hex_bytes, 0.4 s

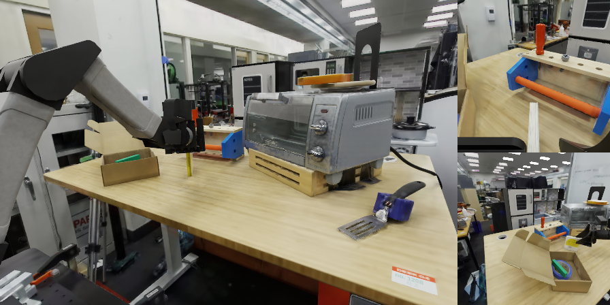R -148 199 788, -8 18 98, 100 0 8, 70. Camera 289, -2 27 96, 100 6 0

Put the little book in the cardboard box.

8028048A28008008000E1
